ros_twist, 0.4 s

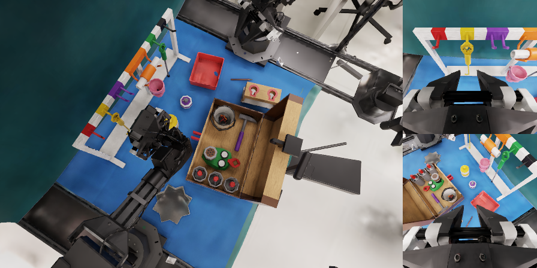R 3 -256 284, 34 63 -70, 87 -49 -1, 29. L 158 125 203, 88 5 -46, 5 -100 -1, 38. Camera -118 201 891, 12 -22 -97, -87 -49 0

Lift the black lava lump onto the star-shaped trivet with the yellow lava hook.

right_twist: {linear: {x: -0.001, y: 0.001, z: 0.002}, angular: {x: -0.01, y: -0.01, z: 0.00}}
right_gripper: {position: 0.030}
left_twist: {linear: {x: -0.001, y: -0.002, z: 0.000}, angular: {x: 0.00, y: 0.00, z: 0.00}}
left_gripper: {position: 0.039}
